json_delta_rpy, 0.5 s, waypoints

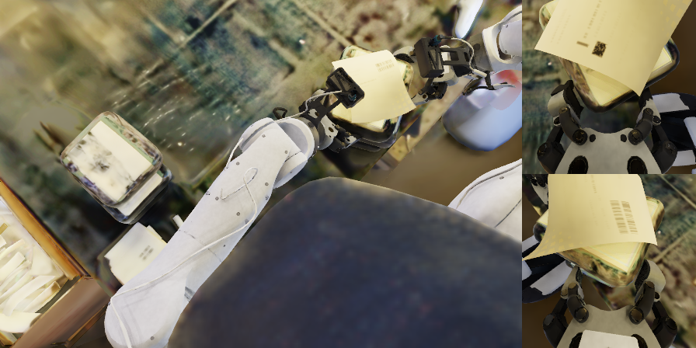R 239 -488 155, 52 60 -61, 77 -64 3, 99. L 277 -351 145, -8 -77 -63, -99 12 -1, 104. Camera 175 -6 979, 16 -17 -97, -72 -69 0

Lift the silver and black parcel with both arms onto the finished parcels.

{"right": {"position": {"x": 0.5, "y": 1.9, "z": -3.8}, "rotation": {"roll": 1.6, "pitch": -0.3, "yaw": 1.2}, "grip": 0.79}, "left": {"position": {"x": -9.8, "y": -19.5, "z": 5.5}, "rotation": {"roll": -1.7, "pitch": 0.7, "yaw": -0.4}, "grip": 0.80}}
